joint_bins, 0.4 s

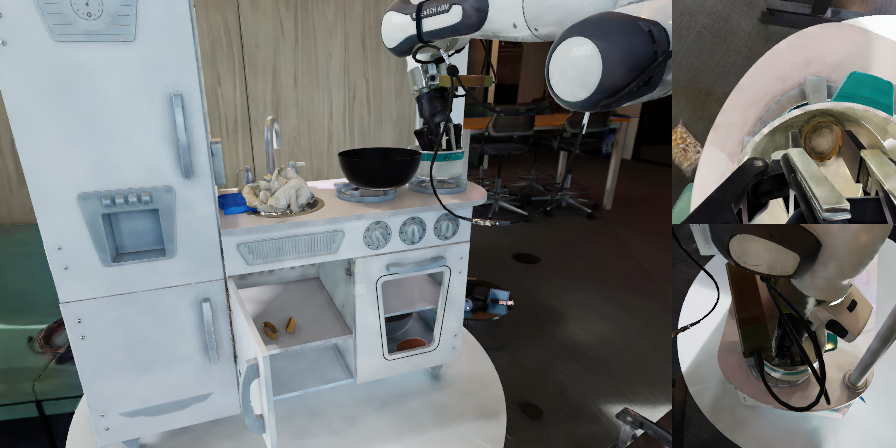R joints 1 41 -15 -49 4 73 -20, 655 -92 499, -29 -4 -95, -16 99 0, 35. Camera 1 543 669, 83 -45 -32, -48 -87 -3

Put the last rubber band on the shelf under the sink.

128 127 129 122 127 132 128 102
